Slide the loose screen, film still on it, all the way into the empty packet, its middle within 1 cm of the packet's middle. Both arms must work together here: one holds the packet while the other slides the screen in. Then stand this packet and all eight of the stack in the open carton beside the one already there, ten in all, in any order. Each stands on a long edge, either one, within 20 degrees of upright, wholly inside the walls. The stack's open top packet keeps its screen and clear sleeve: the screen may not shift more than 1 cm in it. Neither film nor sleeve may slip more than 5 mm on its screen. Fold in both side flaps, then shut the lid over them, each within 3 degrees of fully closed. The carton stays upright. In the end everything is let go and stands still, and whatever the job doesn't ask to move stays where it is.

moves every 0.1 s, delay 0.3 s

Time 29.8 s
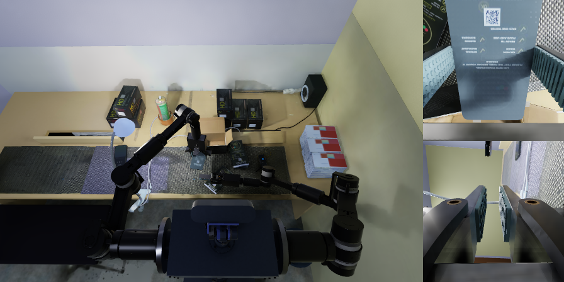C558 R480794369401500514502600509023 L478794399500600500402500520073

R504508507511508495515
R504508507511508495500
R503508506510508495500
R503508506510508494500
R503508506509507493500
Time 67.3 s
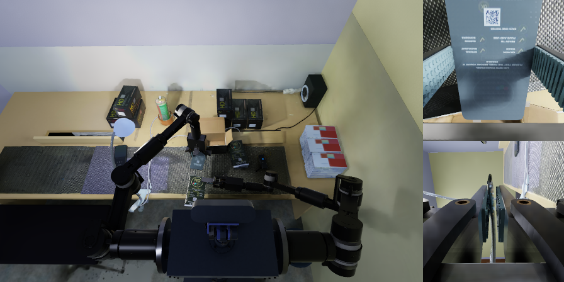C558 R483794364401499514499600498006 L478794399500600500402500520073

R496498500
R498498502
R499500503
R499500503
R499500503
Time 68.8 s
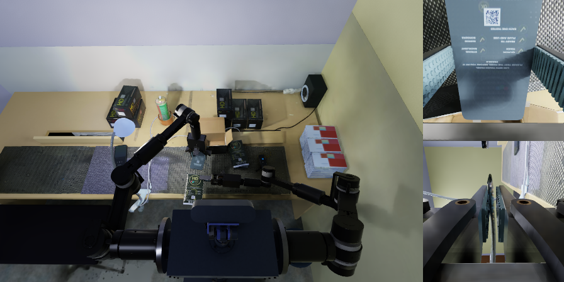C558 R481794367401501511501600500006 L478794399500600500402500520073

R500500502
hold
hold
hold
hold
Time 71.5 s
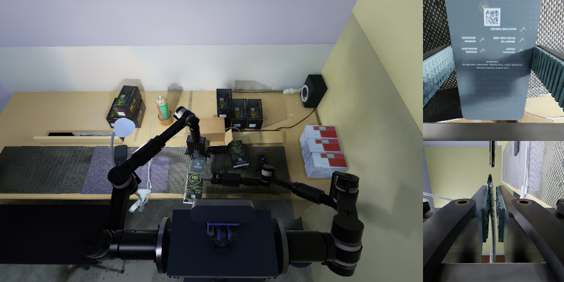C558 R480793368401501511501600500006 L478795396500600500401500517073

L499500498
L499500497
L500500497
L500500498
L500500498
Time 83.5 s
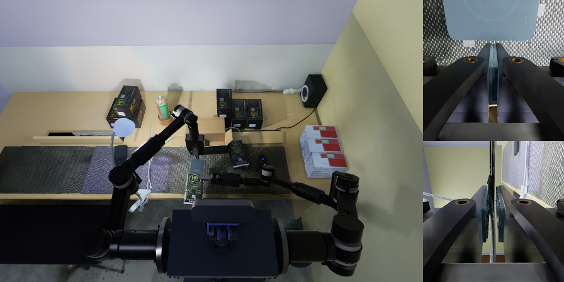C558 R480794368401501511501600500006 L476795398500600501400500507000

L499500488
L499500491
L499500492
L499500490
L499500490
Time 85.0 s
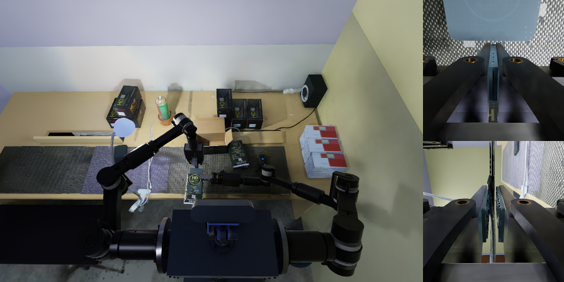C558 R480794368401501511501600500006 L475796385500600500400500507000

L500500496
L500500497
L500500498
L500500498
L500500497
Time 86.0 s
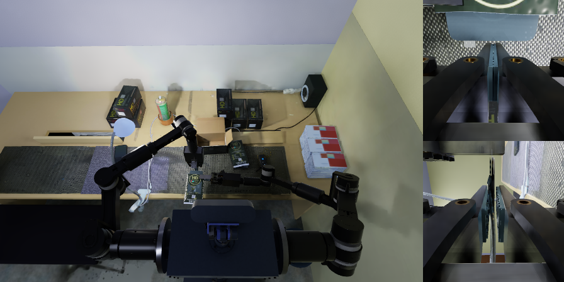C558 R480794368401501511501600500006 L475796382500600500400500507000

L500500497
L500500498
L500500498
L500500498
hold
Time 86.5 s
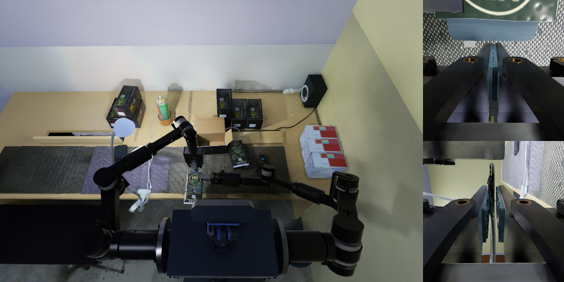C558 R480794368401501511501600500006 L474796380500600500400500507000

hold
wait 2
L502497505500500500532
R501500500 L503495510500500500532
R501500500501500500500 L503497507500500500528
R506498499502500500500 L503498506500500500509
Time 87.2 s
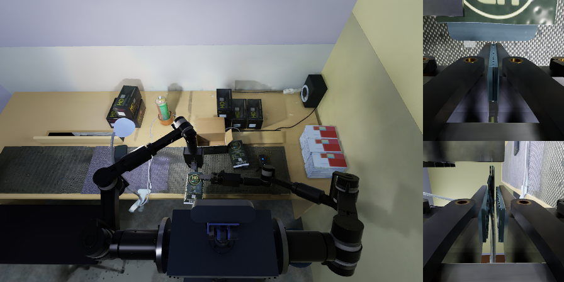C558 R480794368401501511501600500006 L474795380500600500400500507004

R511496499503500500500 L503497507
R511496499503500500500 L502497506
R511496499503500500500 L502498505
R513495499504500500500 L502498505
R514495499504500500500 L502498505
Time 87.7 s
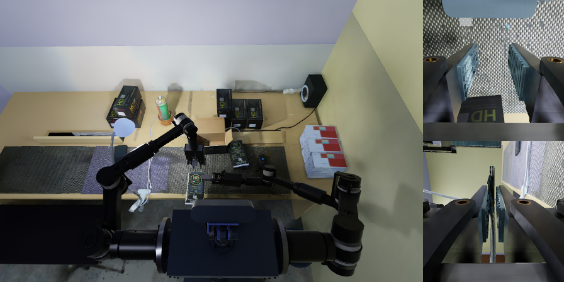C558 R483792367401501511501600503006 L476794384500600500400500507030

R513496500 L501498504
R513496500503500500500 L502499500501496499500
R513495499504500500500 L504500496501493498500
R514495499504500500500 L504500495501493498500
R514495499504500500500 L504500495501492498500
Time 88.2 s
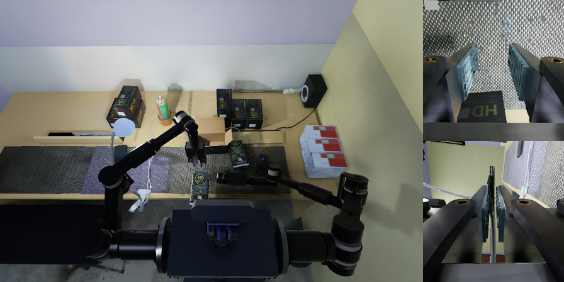C558 R489790367401500510501600509007 L477793386500600500400500505030

R510497500 L503500497501495498500
R510497500506499500500 L504500495502493497500
R512496500512498500500 L505501493502488496500
R511496500511499500500 L504501494502490496500
R512496500511499500500 L504500494501490496500
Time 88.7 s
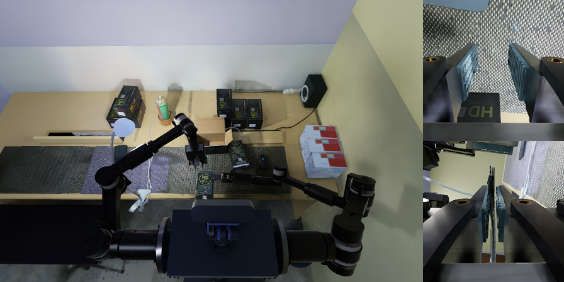C558 R495787366400499510501598517007 L479793383505600503401505490030

R513495500512498500500 L505500493501488495500
R512495500511498500500 L505500493501490495500
R512496500511498500500 L504499494501490495500
R513496500512498501500 L504499493500489494500
R512496501511498501500 L503499494500490494500
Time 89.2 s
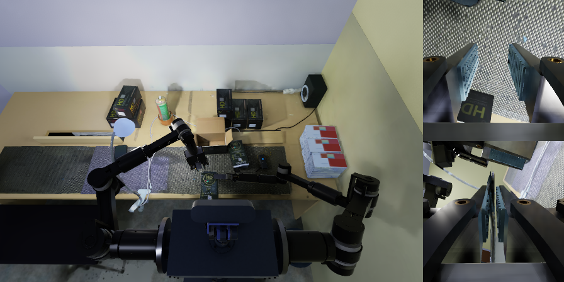C558 R500785366400497506500593536006 L481793380511599507405513471030

R511495500511498500500 L503499495500490494500
R513495500513499500500 L504499494499489493500
R512496500511499500500 L503498495499490494500
R512496500510498500500 L502498496498491494500
R513495500512498501500 L502498495497490493500
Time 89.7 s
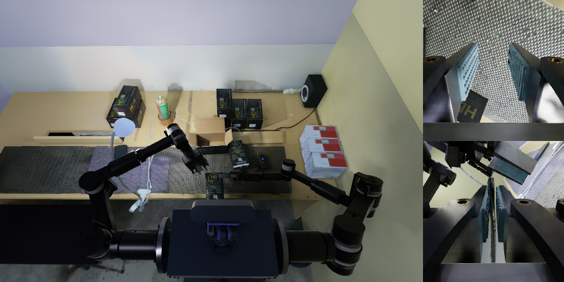C558 R508782366400496502498581558006 L484792377522597510416524451030

R512495501511499501500 L502498495498490493500
R512495500511499501500 L502497496498491493500
R513495500513498501500 L502496496496490493500
R512496500511498500500 L501497496496491493500
R512496500511499500500 L501497496496492493500
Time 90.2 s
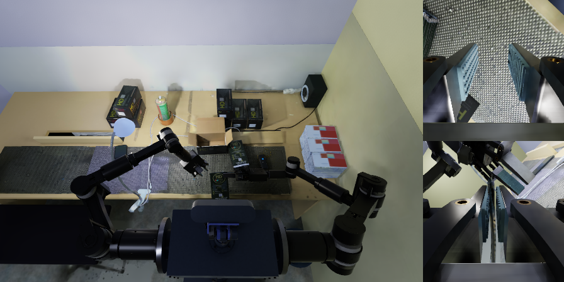C558 R513780366400495498495570572006 L485791374530595511428530437030

R513495500512499501500 L502496496495490492500
R512496500511498501500 L502496497496491493500
R512496500511498501500 L501496496496492493500
R513495500512498501500 L501496496495491493500
R512495500511499500500 L501496497495491493500
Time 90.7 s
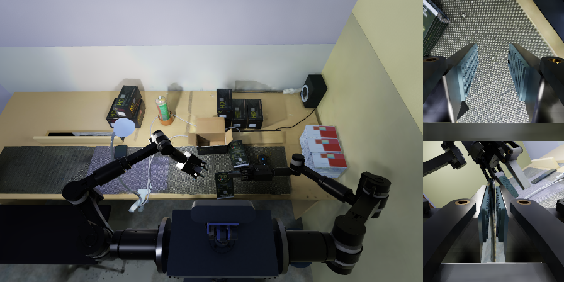C558 R520777366400495494492550586006 L486789372542590510446533422030

R512495500511499501500 L501496496495492493500
R513495500512498501500 L501495496494491492500
R512496500511498501500 L502495496494492493500
R512495500511499501500 L502496496494492493500
R513495500512499501500 L503495496494492492500
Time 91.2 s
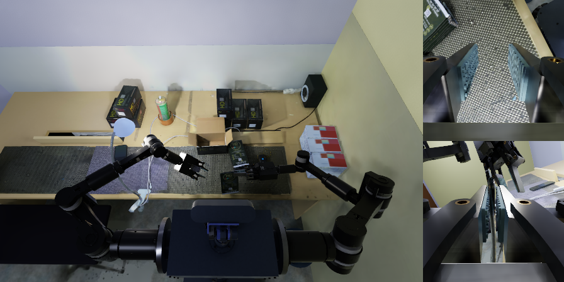C558 R526775365401496489489531595006 L487786370553585509465531412030

R512496500511499501500 L502495497495492493500
R512495499511498501500 L503495496494492493500
R513495500512498501500 L504494495494492492500
R512495500511498501500 L504494496494493492500
R507498500506499501500 L506494495494493491500
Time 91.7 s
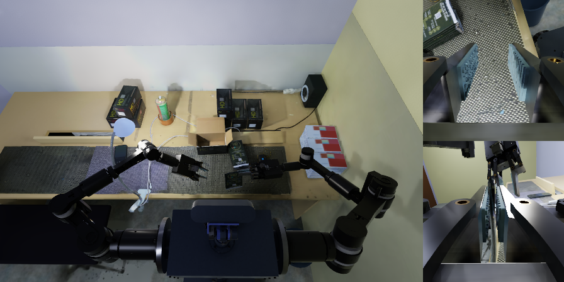C558 R532772365401496486485510598006 L489784368562578508482524405030

R502500500 L509492494493491489500
L506495496495493492500
L507496497496495494500
L511494496495495493500
L512493495495495492500
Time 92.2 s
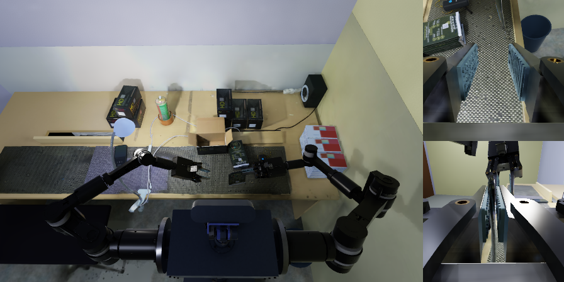C558 R535771365401497484484500599006 L492780365573568509498515401030

L509495496497496494500
L509496497498497495500
L511495497497497495500
L512495496497497495500
L512496497498497495500
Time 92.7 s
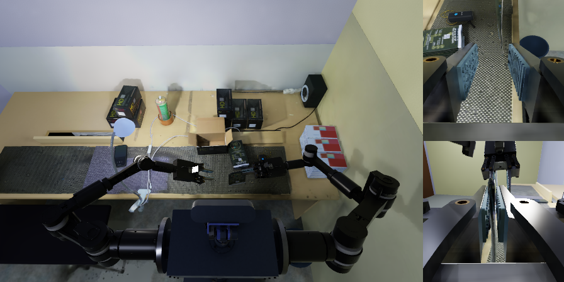C558 R535771365401497484484500599006 L497778363579560511507508401030

L510496497498498495500
L506497498499499497500
L506498498499499498500
L507498498499499498500
L508498498500499498500
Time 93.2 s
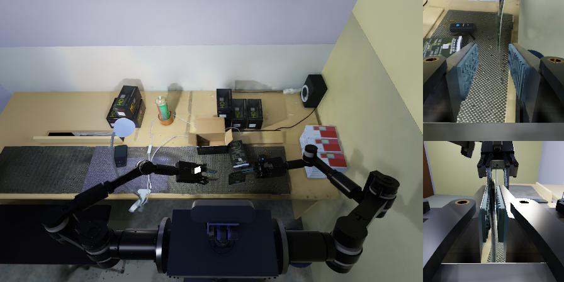C558 R535771365401497484484500599006 L502775362583554512513503401030

L507498498500499498500
L506498498499499498500
L506498499499499498500
L505498499
L505498499500500498500
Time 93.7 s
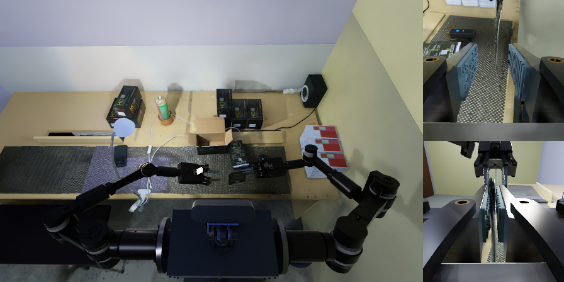C558 R535771365401497484484499599006 L506774361585551514515502401030

L504499499
L503499499
L503499499500499499500
L503499499
L502500499
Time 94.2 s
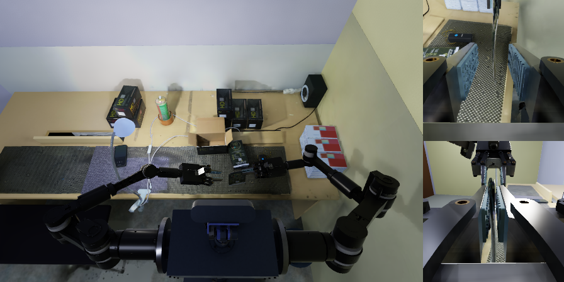C558 R535771365401497484484499599006 L508773360586548514515500401030

L502500500
L503501500
L502501500
L502501500
L502501501
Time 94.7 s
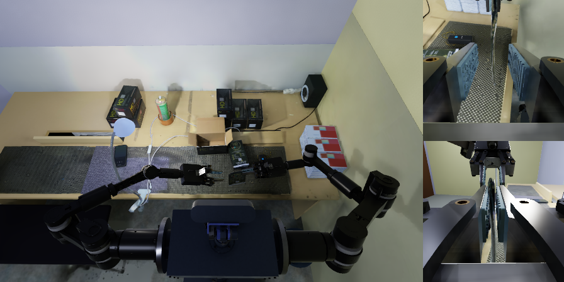C558 R535771365401497484484499599006 L510773360587548514516500401030

L502501501
L502501500
L502501500
L502502500
L502502500
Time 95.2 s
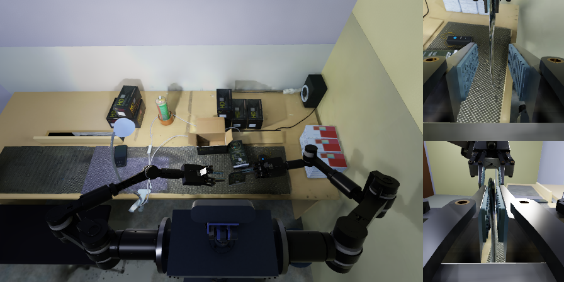C558 R535771365401497484484499599006 L511773360587548514516500401030

hold
hold
hold
hold
hold
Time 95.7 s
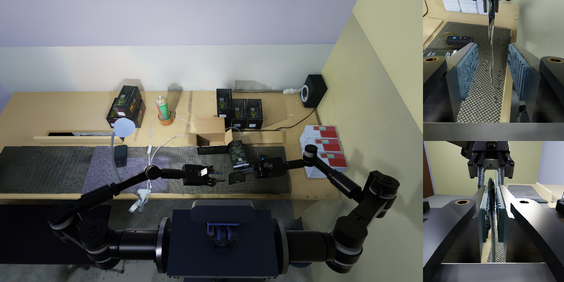C558 R535771365401497484484499599006 L512774360587548514516500401030

L504502502500500499500
L506504503
L506504502500500498500
L506504502
L505504502
L505503501
L504502501500500499500
L504502501
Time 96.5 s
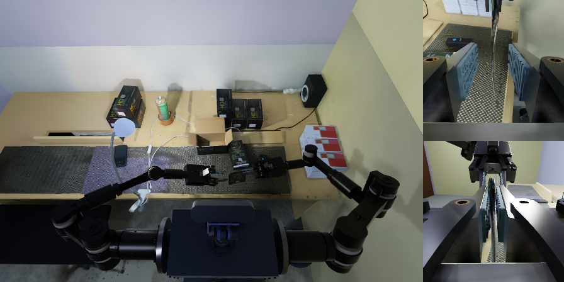C558 R535771365401497484484499599006 L514776361588546514516500401030

L504503501
L504502500
L504502500
L502501500
L502501500
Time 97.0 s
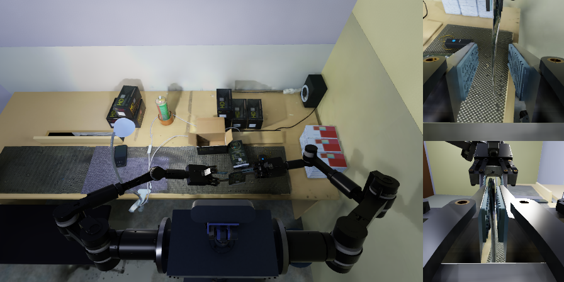C558 R535771365401497484484499599006 L516777362588545514516500401030

L502501501
L503501501
L503501500
L502501500
L502501500
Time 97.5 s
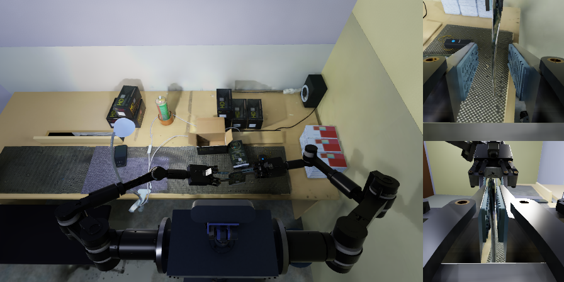C558 R535771365401497484484499599006 L518778362588545514516500401030

hold
L501501500
L502501501
L502501501
L502501500
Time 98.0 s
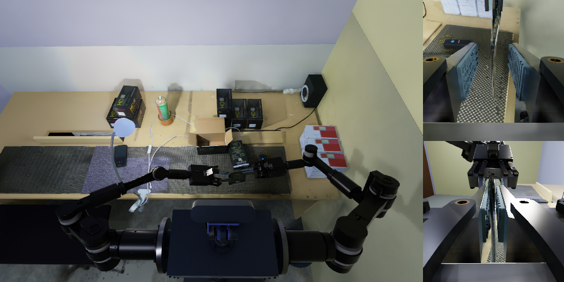C558 R535771365401497484484499599006 L519778362588545514516500401030

L502501500
L502501500
L502501500
hold
hold
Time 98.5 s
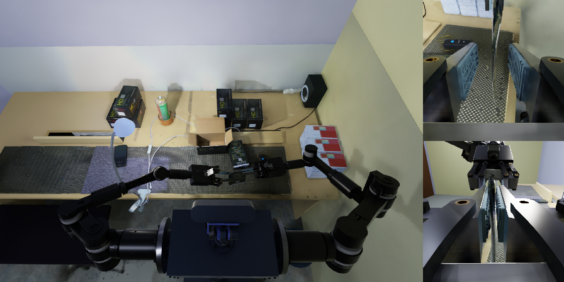C558 R535771365401497484484499599006 L520779362588545514516500401030

hold
hold
L501500500500500499476
L500500500500500499476
L500500500500500500485
hold
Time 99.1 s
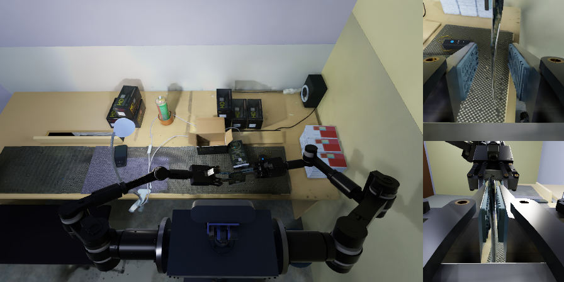C558 R535771365401497484484499599006 L520779362588545514516500401026

hold
hold
hold
hold
hold
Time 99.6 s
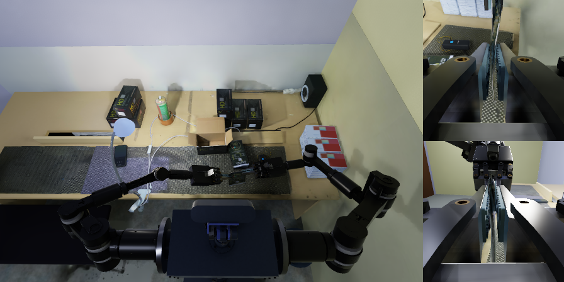C558 R536771365401497484484500599006 L520779362588544514516500401006

hold
R500500500500500500522
R500500500500500500522
R500500500500500500517
hold
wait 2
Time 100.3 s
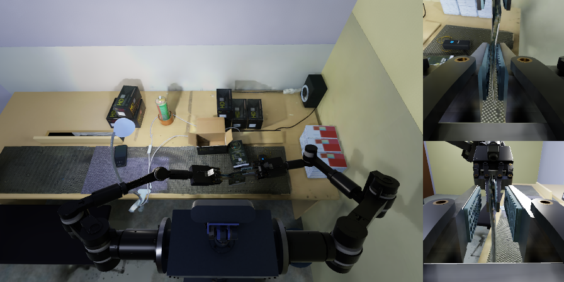C558 R536771365401497484484499599027 L520779362588544514516500401006

hold
R505500501
R510500502
R513500503
R514500503
R512501502
R512501502
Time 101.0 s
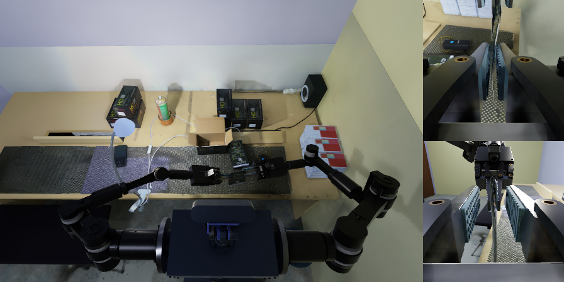C558 R539771365401497483483500599027 L520779362588544514516500401006

R513500502
R514500503
R510500502
R505501507499504500500 L500500502506503502500
R503503513497507501500 L499500505511506505500
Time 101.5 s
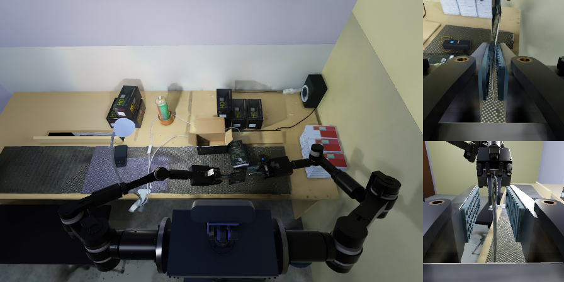C558 R546772366401497483484500599027 L520779362588544514516500401006

R502502510498506501500 L499500504509505504500
R502502510498506500500 L499500504510506504500
R503503513497507501500 L499500506512507505500
R503502510498506501500 L500500505509505504500
R502502509498506500500 L500500504509505504500
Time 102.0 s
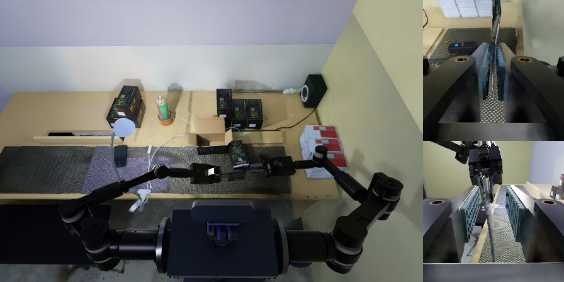C558 R548772371400496491491502600027 L520779364587547514509513401006

R503503512497507501500 L499500505512507505500
R503502510498505501500 L499500505509505504500
R502502510498505501500 L500500504508505504500
R502503513497508501500 L499500505512508505500
R502503509498506501500 L499500505509506504500
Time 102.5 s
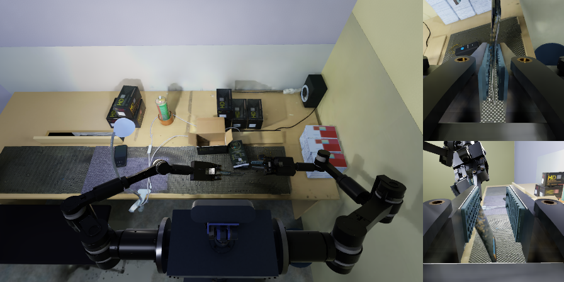C558 R549773377400494504503506600027 L519779367585551515496534406006

R503502509498505501500 L500500505508505504500
R503502513497507501500 L500500505511507505500
R502502510497506501500 L499500504509506504500
R502503510497505501500 L499500504509506505500
R503503512497507501500 L499500505511508506500
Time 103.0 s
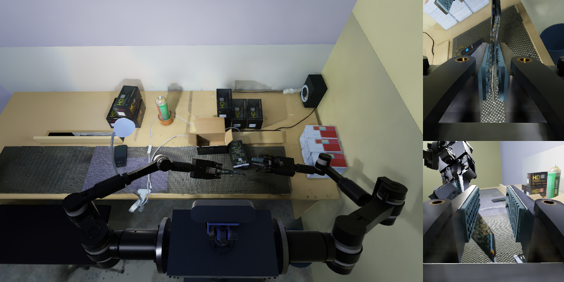C558 R551774383402492516515511598027 L519780370582555514481550415006

R503502509498506501500 L500500505508506504500
R503503510497505501500 L499500505508506504500
R503503513496506501500 L499500505511508506500
R502502510497505501500 L499500504508506505500
R502502509497506501500 L500500504508506505500
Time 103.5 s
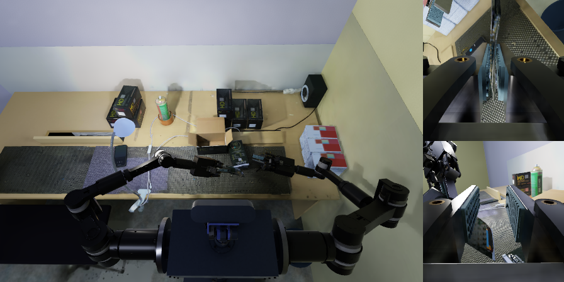C558 R552775388404491527525516596027 L518780372579560514467561428006

R503503512496507502500 L499501506510508506500
R503503510497505501500 L499500505508506505500
R502502510497505501500 L499500505508506505500
R503502512496507502500 L499500505510509507500
R503503509497505501500 L499500504507507505500
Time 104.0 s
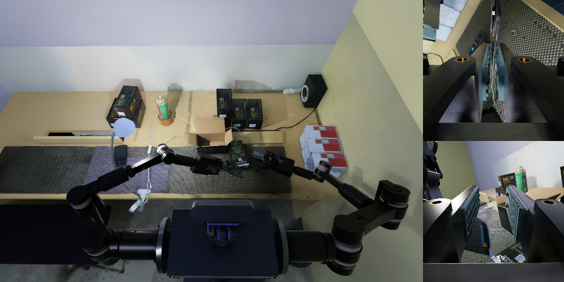C558 R553776393407491536534522592027 L518780374575565515453568443006

R503503510497505501500 L499500505507507505500
R503503513496507502500 L498501506509509507500
R502502509497505502500 L499500505507506506500
R503502509496505502500 L499500505507506506500
R503503513495506502500 L499500505509509507500
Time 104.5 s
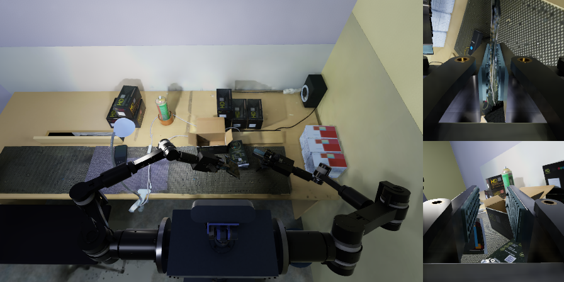C558 R555778400413491548544529585027 L517781377569571515437569464006

R502503510497505501500 L499500504507507505500
R502502509497505501500 L499500505507507506500
R503502512495506502500 L498500506508510508500
R503502510496505502500 L499500505506507506500
R503502509496505502500 L498500505506507506500
